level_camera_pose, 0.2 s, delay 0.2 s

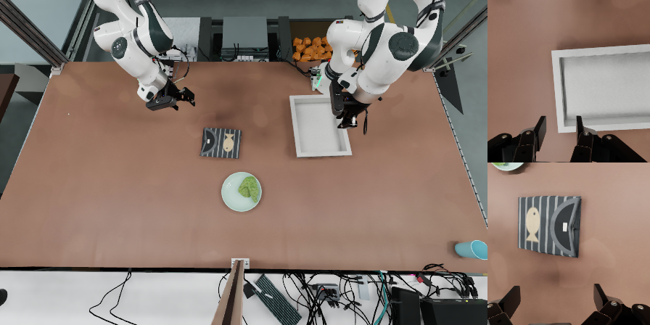R -269 822 555, 35 94 1, -94 35 -1, 88. L 377 726 421, 0 100 0, 4 0 100, 40. Camera 1055, -1 95 33, 100 1 0
R433706389535594501406535499088 L594681355500600500504500600040

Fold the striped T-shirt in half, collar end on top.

done
